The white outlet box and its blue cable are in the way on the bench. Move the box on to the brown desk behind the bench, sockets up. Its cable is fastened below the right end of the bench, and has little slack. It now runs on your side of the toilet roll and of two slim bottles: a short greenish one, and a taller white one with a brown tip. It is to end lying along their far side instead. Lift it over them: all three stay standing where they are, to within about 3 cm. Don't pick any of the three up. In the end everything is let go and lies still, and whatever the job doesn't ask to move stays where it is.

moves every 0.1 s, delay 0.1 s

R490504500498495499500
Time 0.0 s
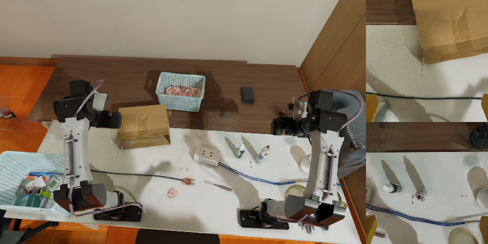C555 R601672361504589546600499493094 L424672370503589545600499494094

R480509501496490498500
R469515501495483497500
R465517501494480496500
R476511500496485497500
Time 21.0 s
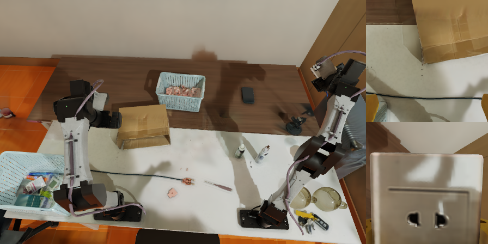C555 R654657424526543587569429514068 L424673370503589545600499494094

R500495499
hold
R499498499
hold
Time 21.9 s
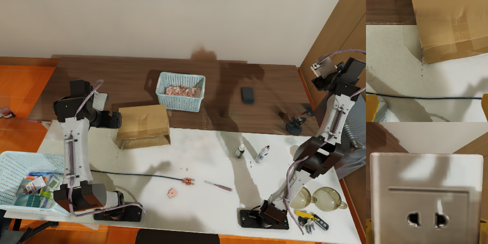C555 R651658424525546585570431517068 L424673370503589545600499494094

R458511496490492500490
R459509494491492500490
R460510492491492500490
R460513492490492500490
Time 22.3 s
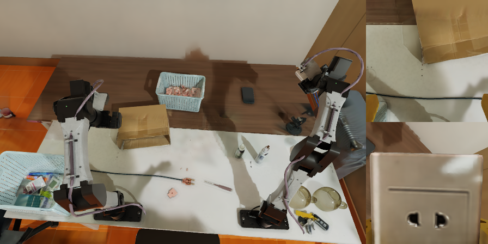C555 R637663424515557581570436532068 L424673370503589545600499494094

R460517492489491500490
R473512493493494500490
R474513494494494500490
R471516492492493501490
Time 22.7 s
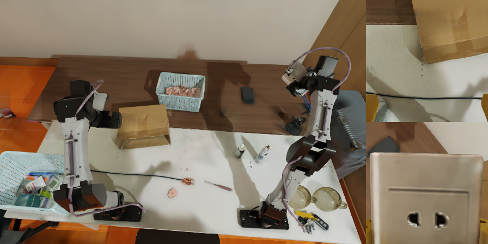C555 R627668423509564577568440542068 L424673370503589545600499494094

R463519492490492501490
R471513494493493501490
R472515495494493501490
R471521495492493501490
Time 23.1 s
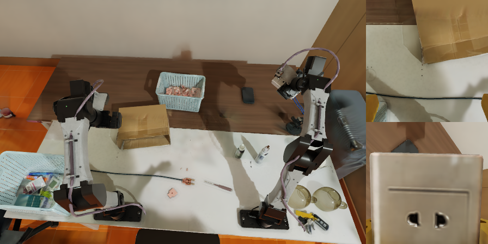C555 R616672422503570572566445551068 L424673370503589545600499494094

R465527494490492502490
R472520496493493501490
R474522497493494502490
R473527496491494502490
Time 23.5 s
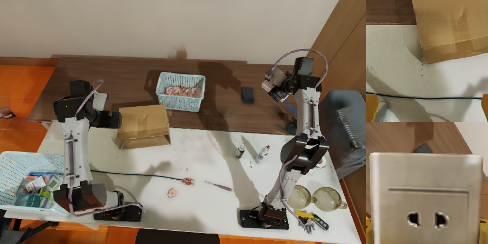C555 R607677422497574567563449559068 L424673370503589545600499494094

R467534497489493503490
R474530498491494503490
R475535500490494503490
R473542501488494504490
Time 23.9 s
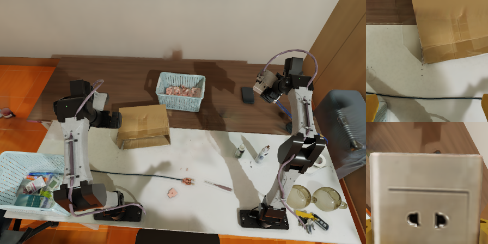C555 R597680422492577563558452566068 L424673370503589545600499494094

R467550502486494504490
R474543501489495504490
R474542500489495504490
R473541500489495504490
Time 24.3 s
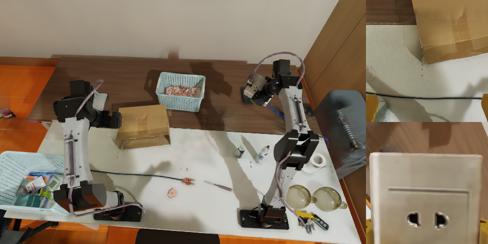C555 R588688423487582556555459573068 L424673370503589545600499494094

R468546502488494505490
R474540500489495504490
R473540500489495505490
R472538500490494505490
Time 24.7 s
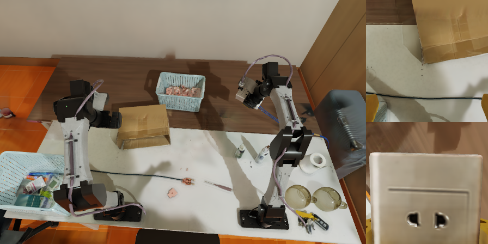C555 R580697424483585549552465578068 L424673370503589545600499494094

R465541501489493506490
R472533500491494505490
R472531501492494506490
R471529502493494506490
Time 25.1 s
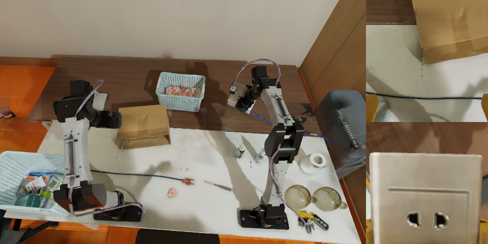C555 R571706424478589541548473584068 L424673370503589545600499494094

R465533503492493506490
R462540503490493506490
R463544502489493507490
R469542501490494507490
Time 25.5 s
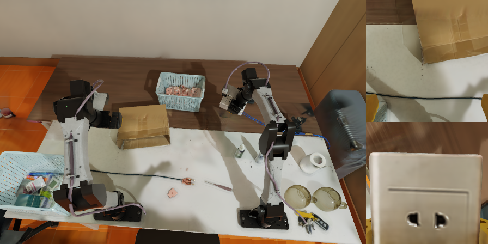C555 R561715426473590534543480588068 L424673370503589545600499494094

R474543501490495506490
R477545500489496505490
R480542500490496505490
R484543498490497505490
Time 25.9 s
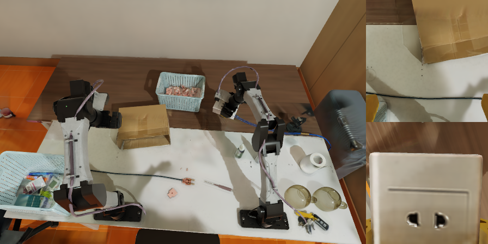C555 R555727427470592525539488591068 L424673370503589545600499494094

R487540497491497504490
R489536497492498504490
R490528496493498504490
R491525495493498504490
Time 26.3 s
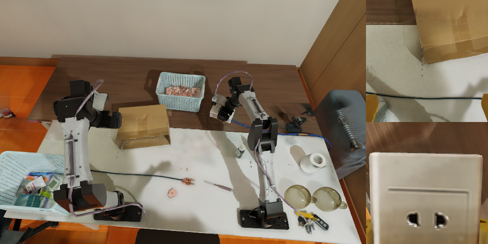C555 R553737428470593520539493592068 L424673370503589545600499494094

R492522495494498504490
R492522495494498504490
R493523494494498504490
R493519494495498504490
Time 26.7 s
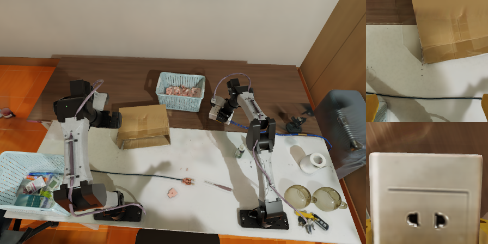C555 R553740428469594517538495592068 L424673370503589545600499494094

R493518494495498504490
R494519494495498503490
R494521494495498503490
R494522494495498503490
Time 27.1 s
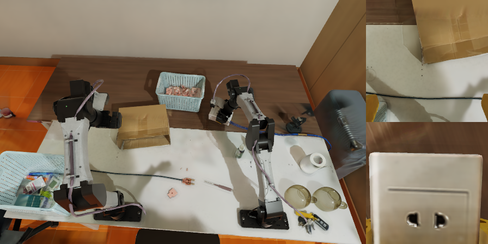C555 R552742428469594516538497592068 L424673370503589545600499494094

R494518494496498503490
R494516494496498503490
R494515494496498503490
R494515493496498503490
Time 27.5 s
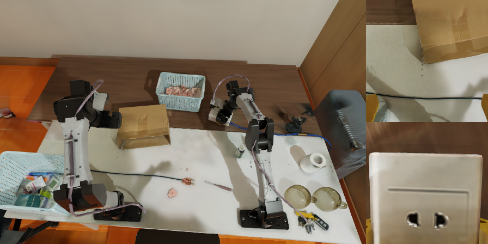C555 R552743428469594516538497592068 L424673370503589545600499494094

R494514493496498503490
R494515493496498503490
R495515492495498503490
R496513493496499502490
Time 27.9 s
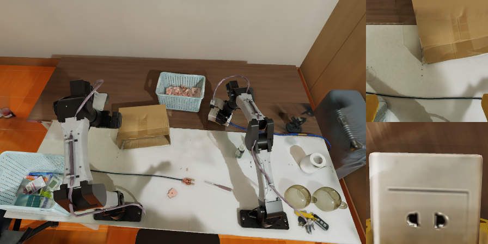C555 R552745428467593515538498593068 L424673370503589545600499494094

R498509494497499501490
R499503497
R501502497
R501502498
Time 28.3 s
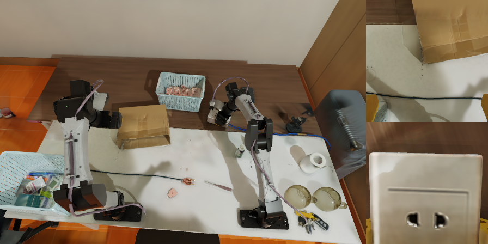C555 R551746427466593513537501593068 L424673370503589545600499494094

R501502498
R502502498
R501502498
R501502498
R501502498
R501502498
R501502499
R501501499
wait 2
R501501500500500500527
R501501500500500500527
R501501500500500500521
R502497503
